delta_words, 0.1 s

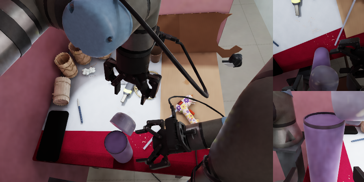R -48 639 147, -93 38 -3, -3 1 100, 88. L -52 463 241, -14 96 -22, 91 4 -42, 73. Camera 753, -7 87 48, 100 7 0

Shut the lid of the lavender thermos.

R left 10 down 4 away 1 tipaway 0 L right 1 down 8 near 3 tipaway 0 close 22
